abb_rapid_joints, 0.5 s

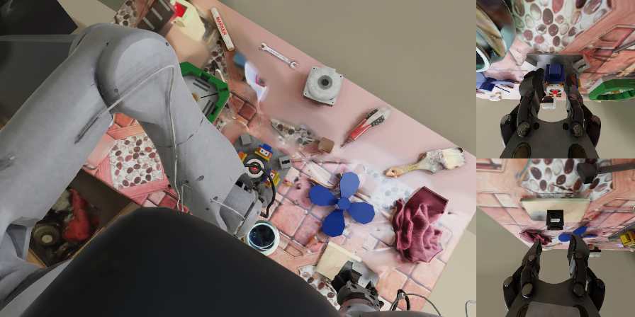R joints 20 -66 -86 -130 -107 -21 50, 247 -252 87, 40 2 -91, -5 100 -1, 52. L joints -5 -90 51 -101 80 -36 -35, 284 49 52, 25 1 -97, -4 100 0, 36. Camera 198 8 1078, 13 8 -99, 54 -84 0
T_ROB_R: MoveAbsJ [20.5,-66.0,-85.8,-130.3,-107.1,-20.6,49.8], vmax, fine, tool0;
T_ROB_R: g_MoveTo 52.4;
T_ROB_L: MoveAbsJ [-4.7,-90.2,50.8,-101.0,79.7,-36.2,-34.5], vmax, fine, tool0;
T_ROB_L: g_MoveTo 36.3;

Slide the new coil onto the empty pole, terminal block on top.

T_ROB_R: g_MoveTo 52.9;
T_ROB_L: MoveAbsJ [-4.7,-90.3,50.9,-101.0,79.9,-36.3,-34.6], vmax, fine, tool0;
T_ROB_L: g_MoveTo 51.3;
